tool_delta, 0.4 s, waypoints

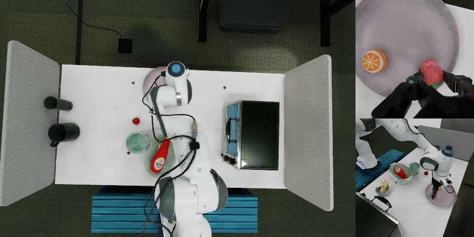R 18 1021 201, 2 100 -2, 98 -2 20, 40. Camera 1065, 3 100 4, 100 -3 0

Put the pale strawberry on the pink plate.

R512495514502502498460
